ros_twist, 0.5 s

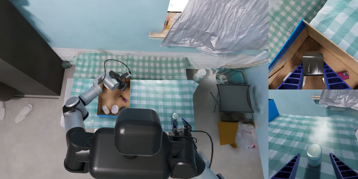R 209 -326 89, 91 24 -34, 25 -97 -1, 66. L 467 81 70, 25 -32 -91, -77 -64 1, 38. Camera 27 -12 1341, 30 1 -95, 3 -100 0

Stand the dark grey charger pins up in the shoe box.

right_twist: {linear: {x: -0.020, y: 0.000, z: -0.034}, angular: {x: 0.00, y: 0.00, z: 0.00}}
right_gripper: {position: 0.067}
left_twist: {linear: {x: 0.001, y: 0.001, z: -0.022}, angular: {x: 0.00, y: 0.00, z: 0.00}}
left_gripper: {position: 0.000}
